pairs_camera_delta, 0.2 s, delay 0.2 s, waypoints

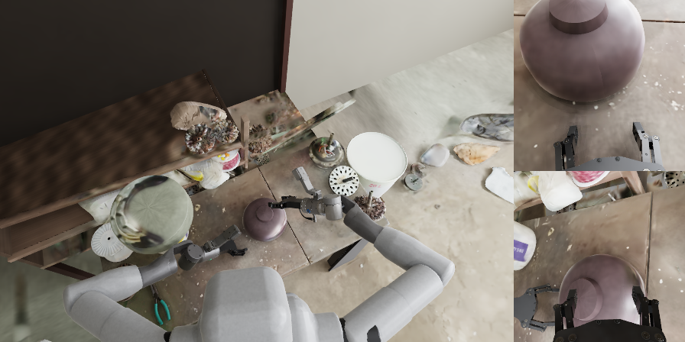R 82 120 1171, -68 0 74, 72 -23 66, 72. L -70 289 1203, 63 -2 78, 55 73 -42, 72. Camera 1210, -2 -49 -87

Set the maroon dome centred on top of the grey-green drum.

R: position x=+20 y=-9 z=+21 rotation rx=-2.5 ry=-8.6 rz=+13.6 | L: position x=+2 y=-6 z=+3 rotation rx=+0.1 ry=+0.0 rz=-1.4 grip=-1
